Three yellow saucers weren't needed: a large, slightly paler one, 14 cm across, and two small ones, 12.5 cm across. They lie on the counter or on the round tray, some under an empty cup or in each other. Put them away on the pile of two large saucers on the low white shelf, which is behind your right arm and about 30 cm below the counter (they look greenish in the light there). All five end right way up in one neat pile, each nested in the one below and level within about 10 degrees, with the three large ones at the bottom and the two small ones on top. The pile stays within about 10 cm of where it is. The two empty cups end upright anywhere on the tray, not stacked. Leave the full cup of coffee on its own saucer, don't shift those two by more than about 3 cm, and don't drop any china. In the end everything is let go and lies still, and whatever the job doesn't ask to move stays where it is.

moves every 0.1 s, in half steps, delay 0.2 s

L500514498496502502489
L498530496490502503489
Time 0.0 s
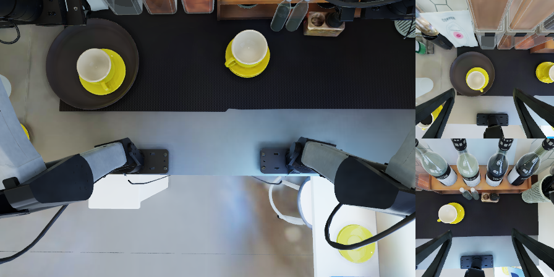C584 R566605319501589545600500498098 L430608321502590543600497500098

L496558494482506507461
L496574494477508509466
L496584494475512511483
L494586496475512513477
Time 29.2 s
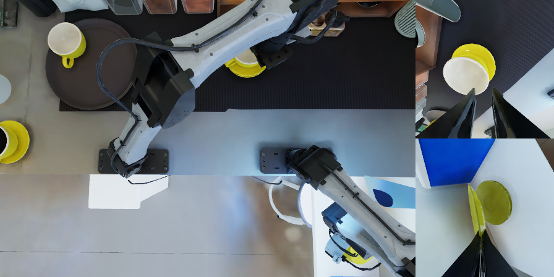C584 R618721180557569456445572543003 L528652315493600507550510414029

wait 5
R506504496 L500508500
R513510491 L502514500
R525518483498500498498 L504528502
R529526480498500498498 L508536502
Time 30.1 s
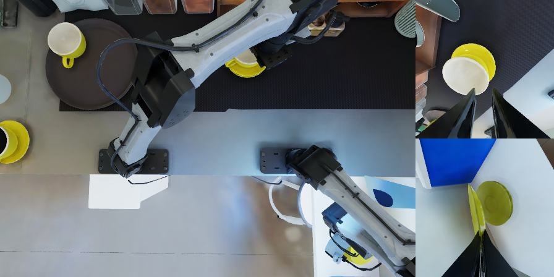C584 R618721179557569456446573542003 L528653315493600507549510414029

R521534485 L508538504
R513536491 L510534505
R502536498 L510524505
R498534502 L510518505
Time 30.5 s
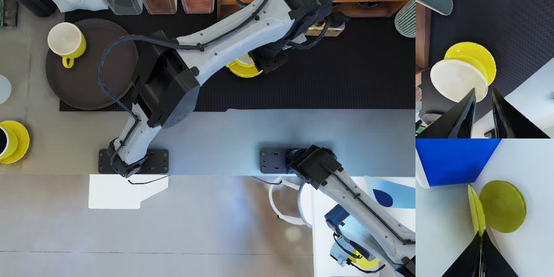C584 R623724176560566454447575540003 L528659315492599506549510414029

R496528504 L508510504
R496520502 L508504504
R498510500 L504500502500500498471
L502500500500500500471
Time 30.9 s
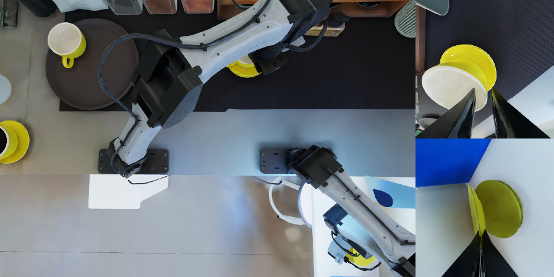C584 R623730176559567455447574541003 L528662315493599507549510414029

R498502500500500500514 L502500500500500500489
R496504502500500500510
R492512506500500500507 L502484500
R483522513 L502468500
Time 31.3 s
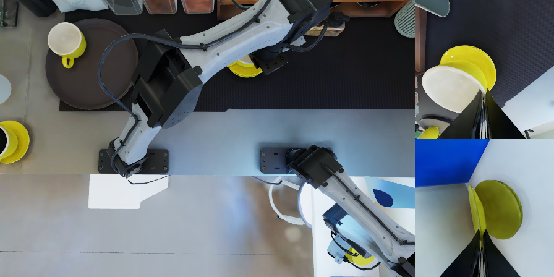C584 R624730175559567454447575540010 L529662315493600507550510414005

R479528517 L502448500
R477528515 L502436500
R481526513 L496452498
R481526511 L490474493
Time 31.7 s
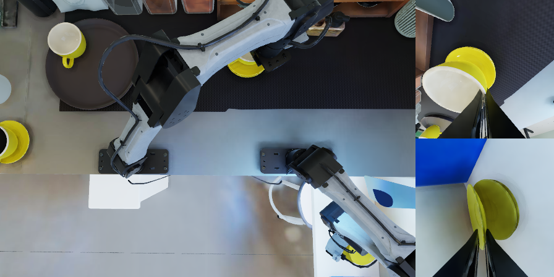C584 R623732177559566454447575540013 L530657316495600508550510414005

R477522513 L488492491496502508496
R473520517 L492496494498500506496
R471514520 L496494498
R469508522 L498494500
